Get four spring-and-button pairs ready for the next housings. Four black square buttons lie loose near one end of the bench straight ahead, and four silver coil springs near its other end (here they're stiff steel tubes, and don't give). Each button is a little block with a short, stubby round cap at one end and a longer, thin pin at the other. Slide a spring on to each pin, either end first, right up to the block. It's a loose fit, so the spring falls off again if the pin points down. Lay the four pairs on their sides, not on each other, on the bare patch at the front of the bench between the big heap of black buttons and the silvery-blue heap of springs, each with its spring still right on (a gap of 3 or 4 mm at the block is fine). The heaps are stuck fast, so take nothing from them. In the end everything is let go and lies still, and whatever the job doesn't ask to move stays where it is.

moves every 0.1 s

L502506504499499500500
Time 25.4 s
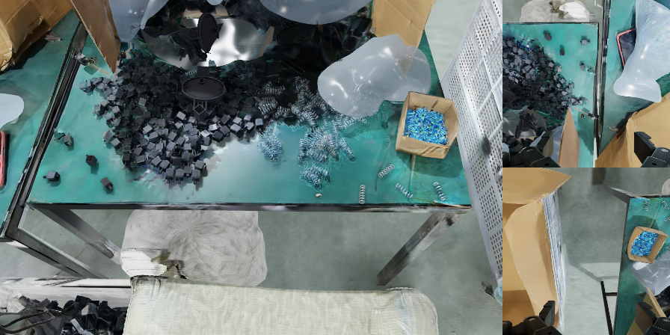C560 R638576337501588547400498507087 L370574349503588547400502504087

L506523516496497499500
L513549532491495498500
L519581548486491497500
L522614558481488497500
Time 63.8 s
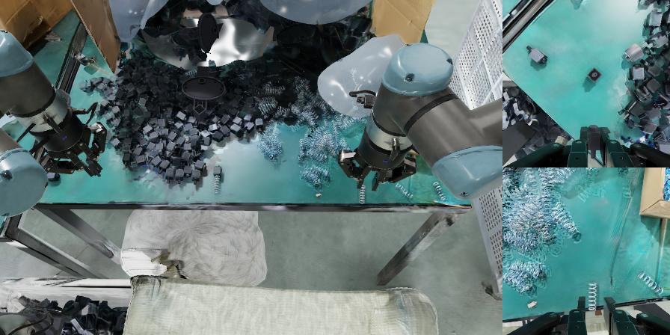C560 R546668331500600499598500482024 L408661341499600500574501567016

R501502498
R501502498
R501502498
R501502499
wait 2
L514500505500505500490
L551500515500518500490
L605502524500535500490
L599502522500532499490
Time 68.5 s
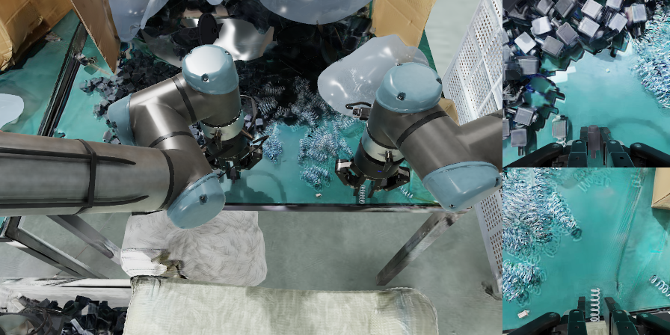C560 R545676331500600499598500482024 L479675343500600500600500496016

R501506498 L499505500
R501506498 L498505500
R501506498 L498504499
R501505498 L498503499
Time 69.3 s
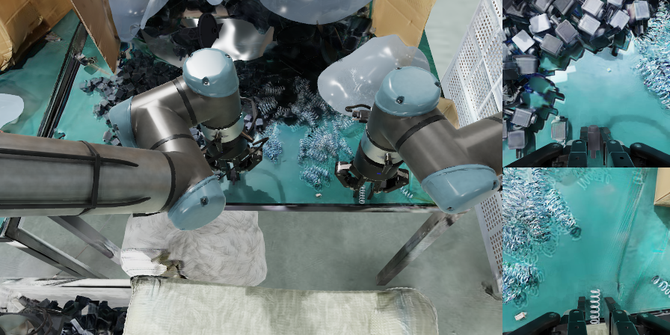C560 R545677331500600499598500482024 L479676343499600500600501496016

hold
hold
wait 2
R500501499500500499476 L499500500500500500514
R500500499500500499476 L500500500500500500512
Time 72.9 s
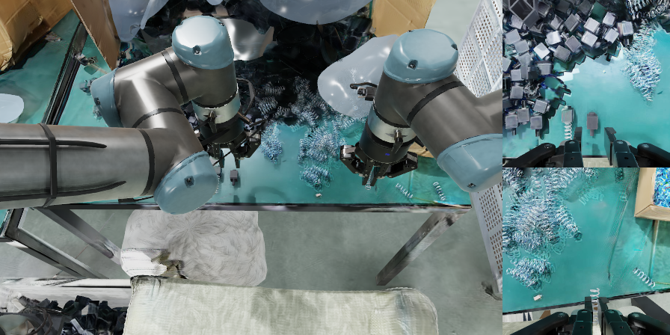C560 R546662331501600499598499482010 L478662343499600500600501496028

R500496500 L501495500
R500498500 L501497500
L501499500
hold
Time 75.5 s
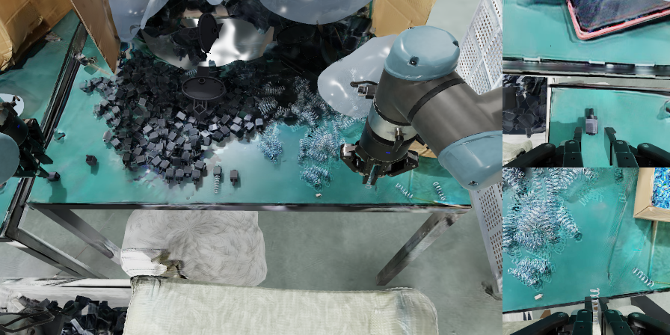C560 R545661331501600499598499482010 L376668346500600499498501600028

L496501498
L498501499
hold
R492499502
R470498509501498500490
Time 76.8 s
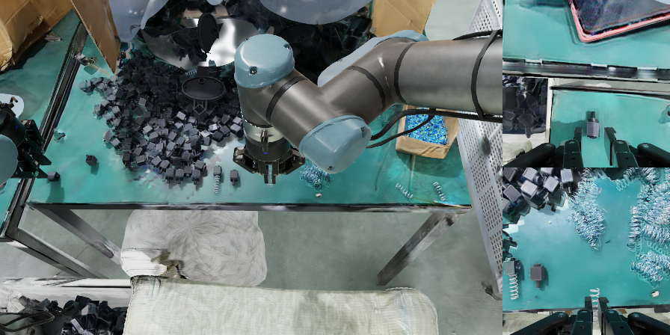C560 R496665334501600499600499492010 L375669346500600499497501600028

R419516481500495500490
R442512485500497500490
R463507490
R479504494
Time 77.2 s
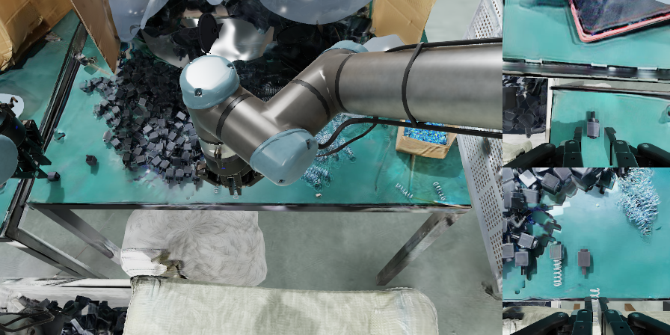C560 R481668330501600499600499495010 L375669346500600499497501600028

R489501497
R494500499
R496500500
R497500501
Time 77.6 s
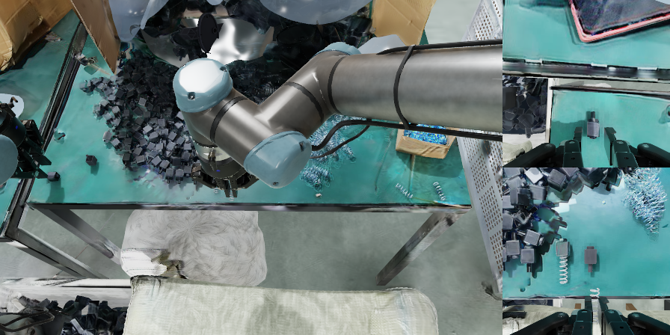C560 R479668329501600499600499496010 L375669346500600499497501600028

R498500501
R498499501
R498499501
R498499501
R498499501
R498499501
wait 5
R500504499
R500508499
R499511498
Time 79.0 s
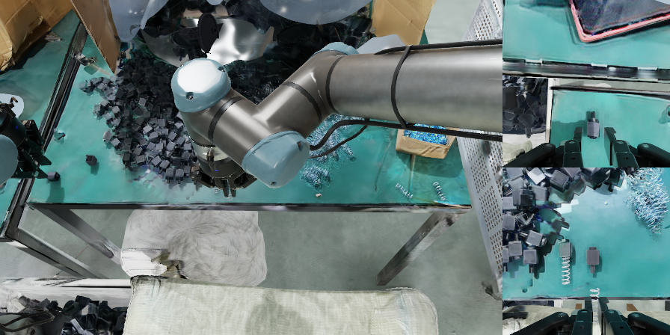C560 R478669329501600499600499496010 L375669346500600499497501600028

R499513498
R500512497
R501512498
R501511498
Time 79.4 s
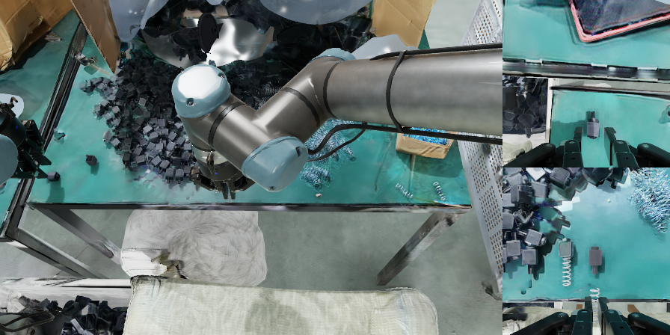C560 R478671329501600499600499496010 L375669346500600499497501600028

R502511499
R502511499
R502510499
R502510499
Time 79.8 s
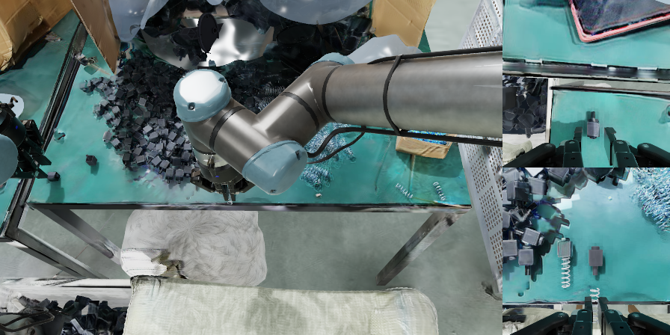C560 R478673329501600499600499496010 L375669346500600499497501600028

R502509499
R502508500
R502507500
R502507500
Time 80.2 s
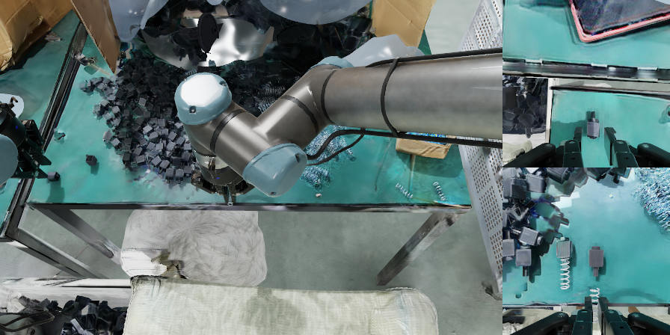C560 R478675329501600499600499496010 L375669346500600499497501600028

R502506500
R502506500
R502505501
R502505502
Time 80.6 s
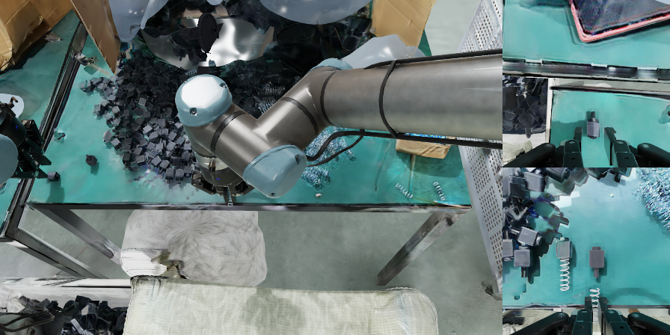C560 R478676329501600499600499496010 L375669346500600499497501600028

R502504502
R502504503
R502503503
R501502503
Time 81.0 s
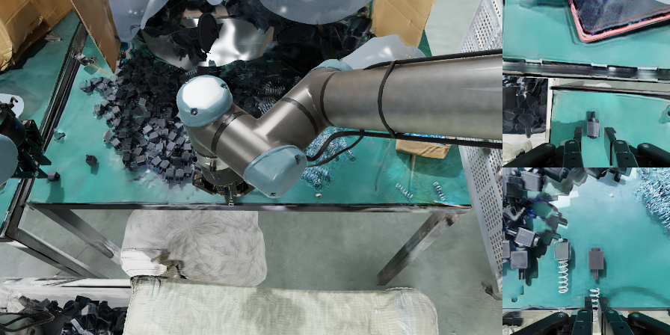C560 R478677330501600499600499496010 L375669346500600499497501600028

R501501504
R501501504
R500500504
R501500503
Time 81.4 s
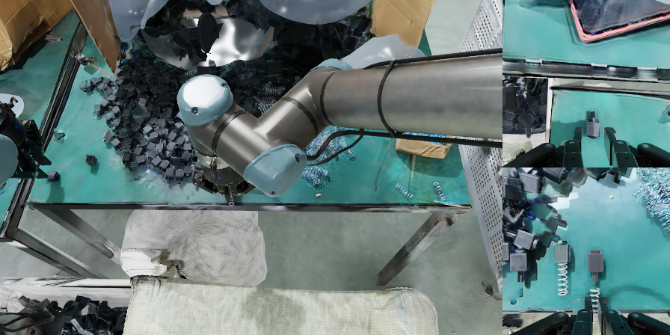C560 R478677330501600499600499496010 L375669346500600499497501600028

R501500503
R501500502
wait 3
R501501503
R501501505
R501501507
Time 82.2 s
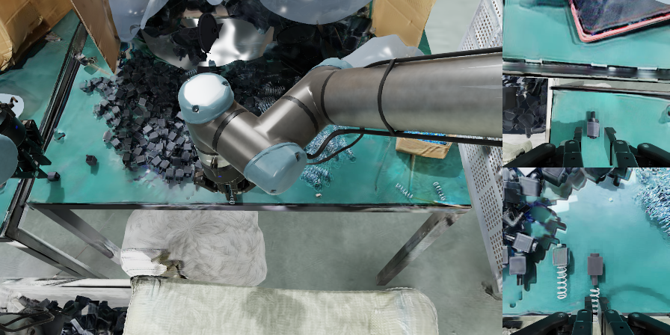C560 R478677331501600499600499496010 L375669346500600499497501600028

R501501509
R500501509 L500503500
R500501508 L500506501
R500500507 L500509501
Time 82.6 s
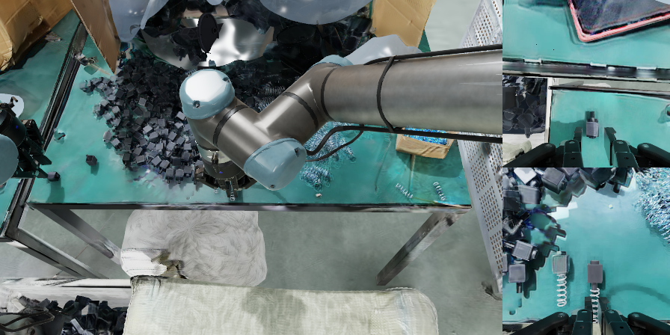C560 R478677333501600499600499496010 L375669346500600500497500600028

R500500506 L500512500
R500500505 L500510500
R500500504 L500510500
R500500503 L500509499
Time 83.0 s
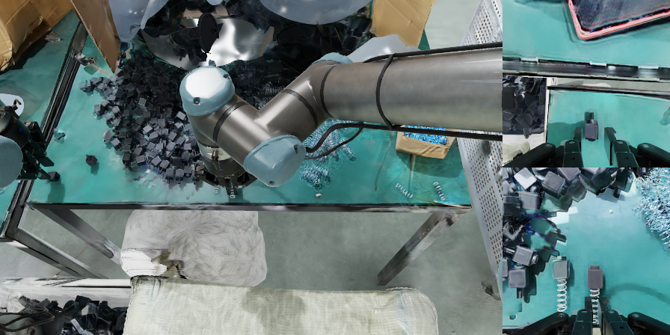C560 R478677335501600499600499496010 L376671346500600500497500600028

R500499503 L500509499
R500499502 L500509499
R500499502 L500509499
L500508499
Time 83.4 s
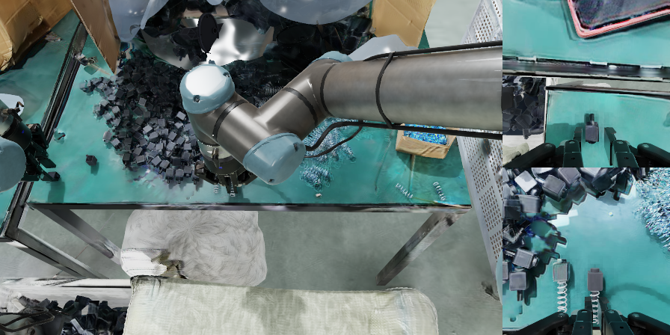C560 R478677335501600499600499496010 L376673346500600500497500600028

R500499501 L499508499
R501500502 L499507499
R501500502 L499506499
R501500502 L499506499
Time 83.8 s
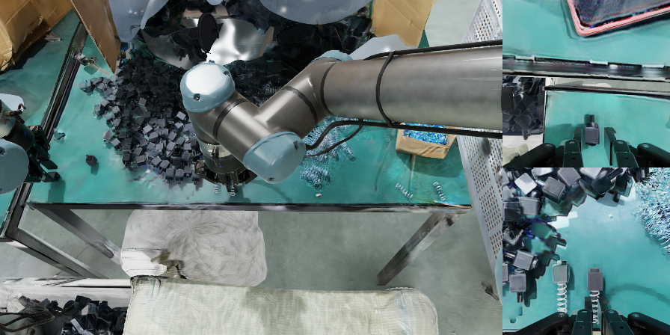C560 R478677336501600499600499496010 L376674346500600500497500600028

R500500502 L499506499
R500500503 L499506499
R500500503 L499505499
R500500503 L500505499
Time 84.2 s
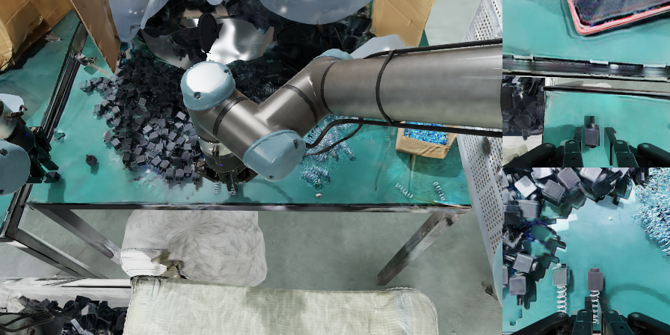C560 R478677337501600499600499496010 L376675346500600500497500600028

R500500503 L500505499
R500500503 L500504499
R500500503 L499504499
R500500503 L499504499
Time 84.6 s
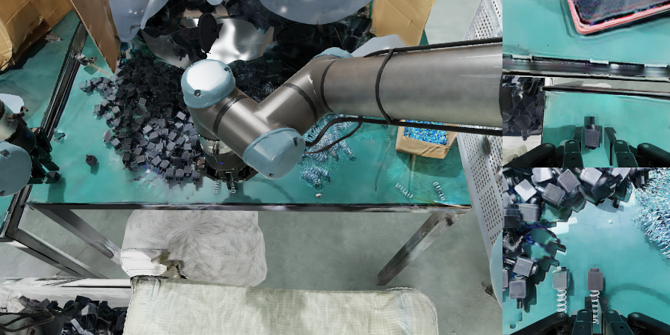C560 R479677338501600499600499496010 L376676346500600500497500600028

R500500502 L499504499
L499503499
L499502499
L499502499
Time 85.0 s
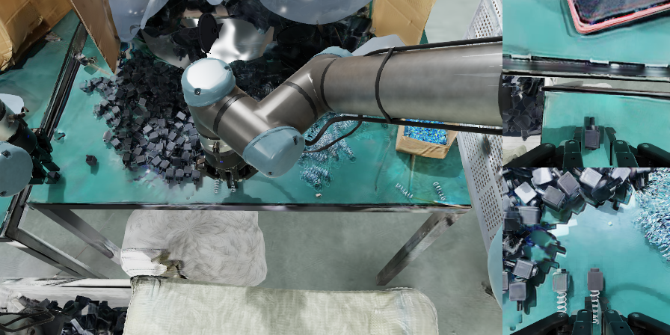C560 R479677338501600499600499496010 L376677346500600500497500600028

L500502499
L500502499
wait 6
R500500500500499500514 L499500500500500500472
R500500500500499500514 L499499500500500500472
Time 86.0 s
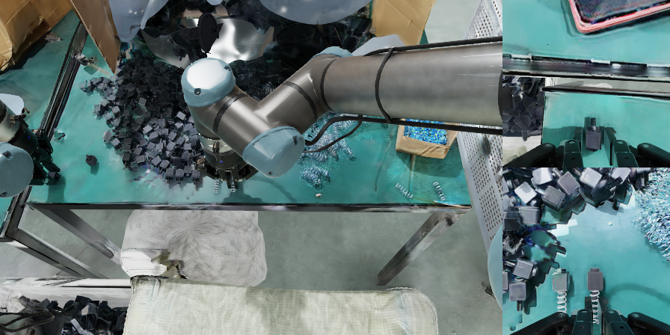C560 R479677338501600499600499496010 L376677346500600499497501600028

R500500500500499500514 L500499500500500500472
R500500500500500500514
R500500500500500500505 L500499500500500500481
L500499500500500500484
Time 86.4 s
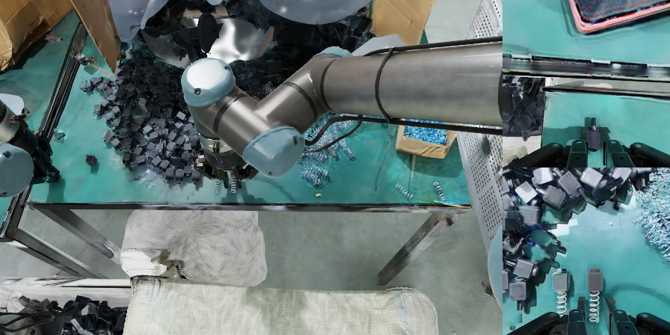C560 R479677338501600499600499496024 L376677346500600499497501600016

R500494500 L500493500500500500484
R500488500 L500487500500500500484
R500482500 L500481501
R499478501 L500480501
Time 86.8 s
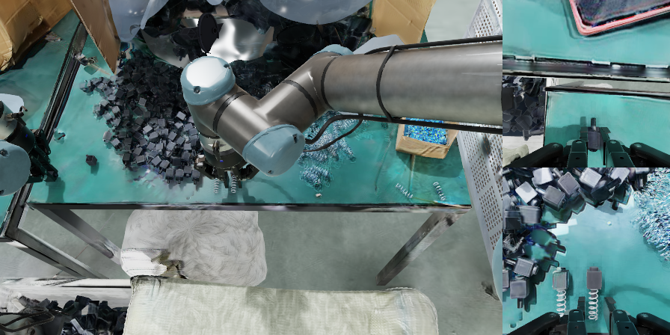C560 R479675338501600499600499496024 L375675346499600499497501600016

R499476501 L500478501
R499475501 L500477501
R499474501 L500476501
R499473501 L500475501
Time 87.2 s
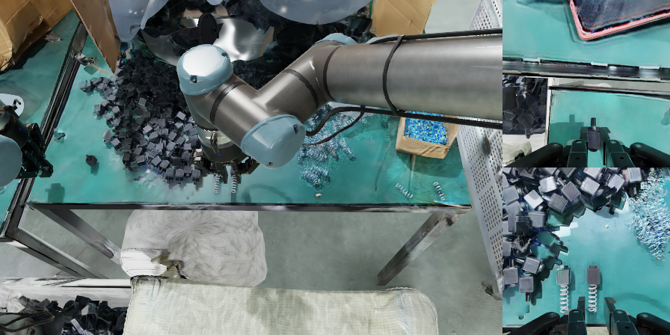C560 R479670338501600499600499496024 L375670346499600499497501600016

R499474501 L500477501
R499474501 L500477501
R499474501 L500476501
R499477501 L500480501
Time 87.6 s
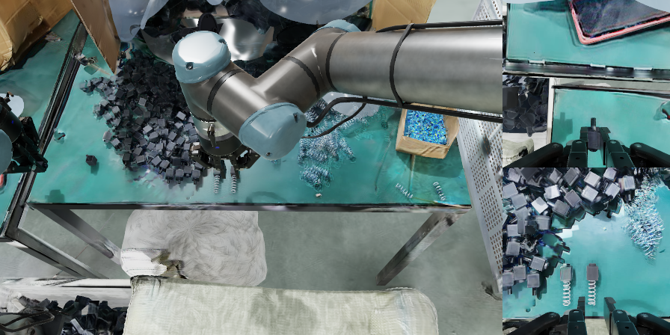C560 R479665338501600499600499496024 L376664346499600499497501600016

R499483501 L500485501
R500488501 L500490500
R500493501 L500494500
R500495500 L500497500
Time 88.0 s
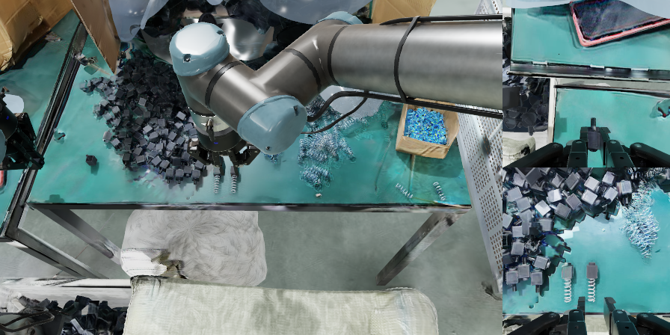C560 R479662338501600499600499496024 L375662346499600499497501600016

R499496501 L500498501
R499497501
R499497501
R499497501
R500497501
R500498500
R500498500
R500498500
hold
R502499501
R510499504501498501500
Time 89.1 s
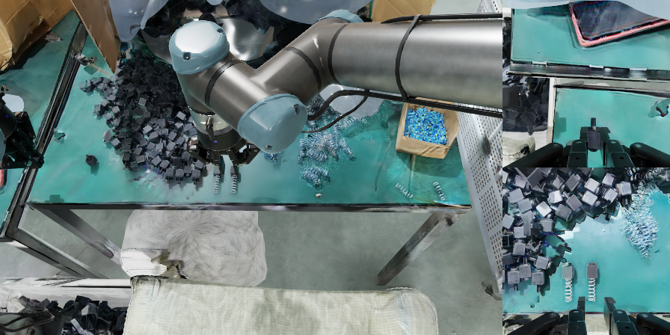C560 R479661338501600499600499496024 L375661346500600499497501600016

R522499508501495501500
R537500513500492500500
R552500517500489500500
R567500519500486500500
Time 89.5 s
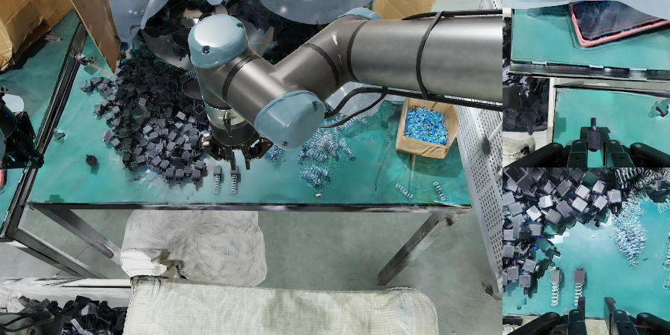C560 R486661341500600499600500502024 L375661346500600499497501600016

R580501519500484500500
R591502516500482500500
R599503512500480500500
R605505507500478500500
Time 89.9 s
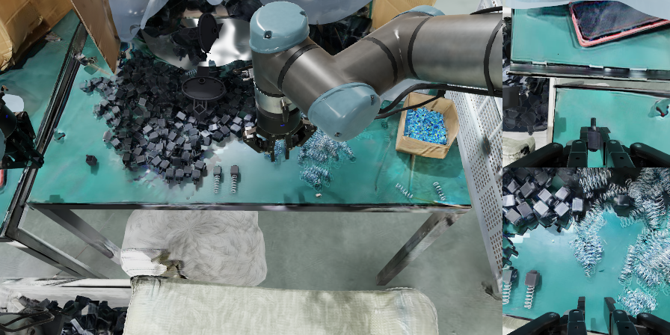C560 R506661345500600500599500517024 L375661346500600499497501600016

R608506501500477500500
R608508494500476500500
R606510487500476500500
R602512481500477500500
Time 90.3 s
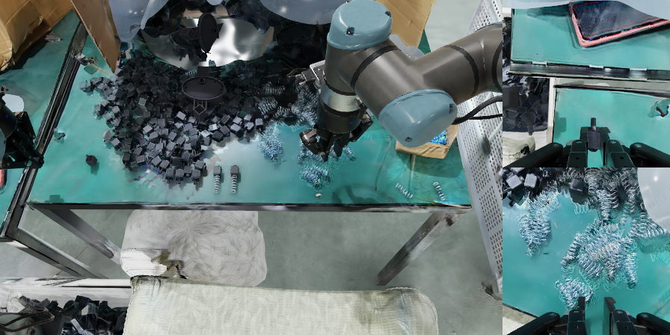C560 R532662345500600500593500536024 L375661346500600499497501600016

R595513475500478500500
R587514472500479500500
R578514470499480500500
R567514470499482500500
